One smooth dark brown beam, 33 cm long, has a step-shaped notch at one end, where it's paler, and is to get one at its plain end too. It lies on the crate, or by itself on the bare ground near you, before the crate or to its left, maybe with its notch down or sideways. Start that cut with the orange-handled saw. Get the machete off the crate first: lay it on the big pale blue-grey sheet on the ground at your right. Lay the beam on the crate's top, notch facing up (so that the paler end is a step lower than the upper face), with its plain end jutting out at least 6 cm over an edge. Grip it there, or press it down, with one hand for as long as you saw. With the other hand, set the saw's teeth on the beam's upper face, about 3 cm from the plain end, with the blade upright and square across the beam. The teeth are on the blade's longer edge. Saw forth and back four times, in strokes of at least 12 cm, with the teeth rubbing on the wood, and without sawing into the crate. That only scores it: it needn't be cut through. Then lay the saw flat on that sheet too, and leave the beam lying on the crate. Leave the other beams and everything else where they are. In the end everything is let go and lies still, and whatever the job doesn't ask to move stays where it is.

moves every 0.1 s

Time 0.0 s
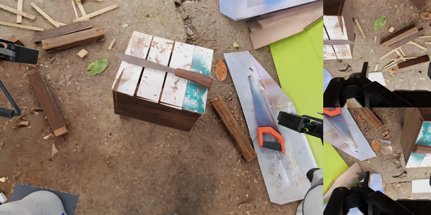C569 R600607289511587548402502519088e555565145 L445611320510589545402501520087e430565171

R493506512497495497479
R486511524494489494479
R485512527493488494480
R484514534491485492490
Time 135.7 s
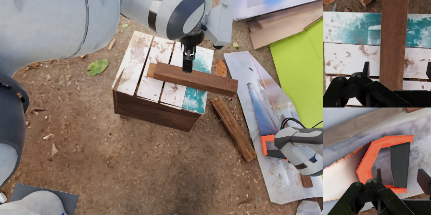C569 R696731289523597506485510402057e624581250 L554651347527596491480496402084e457551271

R490477491497501502500 L498484497499503500500
R491489491497501501500 L498496497499503500500
R492497492497501501500 L499502498498503500500
R494499493 L499504498498503500500
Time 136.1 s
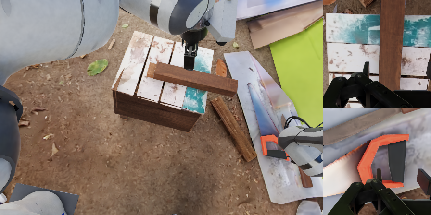C569 R694727288522597505484509402057e622577249 L553648346526596491479496402084e457550269

R495499494 L500504498498503500500
R497498496 L501503499499503499500
R498497498 L502503500
R499497499 L502502501
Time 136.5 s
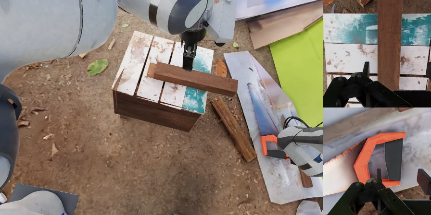C569 R693727286522598503484507402057e621577250 L553648346526596489477495403084e456550270

R500498500 L502501501
L502500501
L502499501
hold
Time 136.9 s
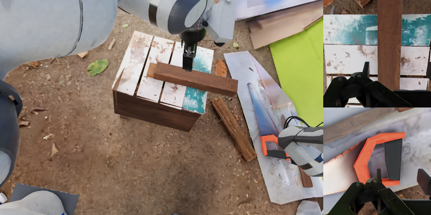C569 R693727286522598503484506402057e620576250 L553649346527596489476495403084e456550270

hold
hold
hold
hold
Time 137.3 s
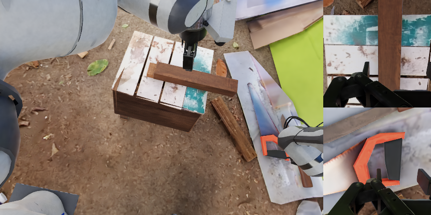C569 R693727286522598503484506402057e620576250 L553648346527596489476495403084e456551270

hold
hold
hold
hold
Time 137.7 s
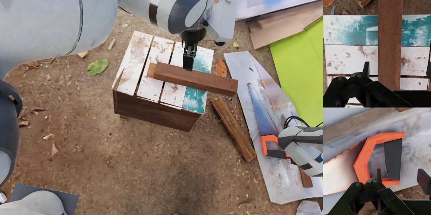C569 R693727286522598503484506402057e620576250 L553648346527596489476495403084e456551270

hold
hold
hold
hold
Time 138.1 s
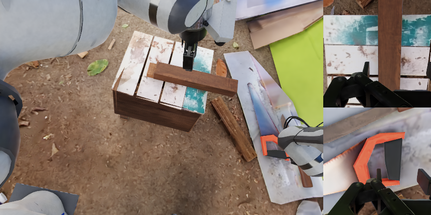C569 R693727286522598503484506402057e620576250 L553648346527596489476495403084e456551270

done
